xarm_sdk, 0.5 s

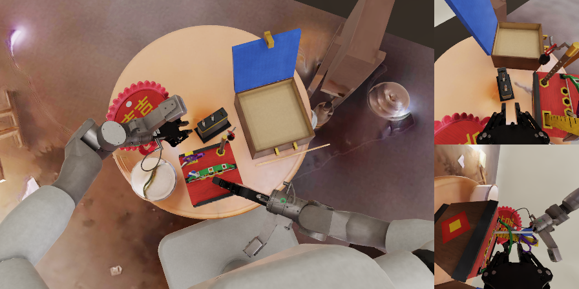R 274 -26 187, 68 71 -20, 1 26 96, 18. L 442 3 163, 4 -70 -71, -100 -6 0, 18. Camera 141 28 1176, 22 -8 -97, -35 -94 0
right.set_servo_cartesian([273.6, -26.2, 187.4, 101.7, 9.9, 138.4])
right.set_gripper_position(218)
left.set_servo_cartesian([442.5, 2.9, 162.9, 180.0, -44.9, -86.6])
left.set_gripper_position(212)

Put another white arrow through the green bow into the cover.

right.set_servo_cartesian([273.9, -26.4, 187.0, 101.8, 9.9, 138.3])
right.set_gripper_position(229)
left.set_servo_cartesian([449.5, -18.3, 146.0, 180.3, -41.2, -90.1])
left.set_gripper_position(221)
